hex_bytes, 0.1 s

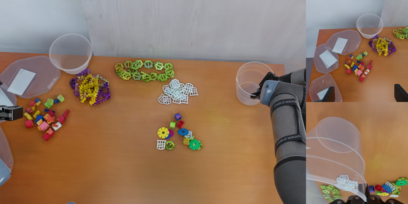R 355 1210 543, -59 80 10, -3 10 -99, 4. L -397 920 377, 1 87 50, 100 1 -4, 87. Camera 1354, 0 92 39, 100 0 0

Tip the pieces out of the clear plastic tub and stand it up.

81E8088277F6809804FF080080080080080080000A
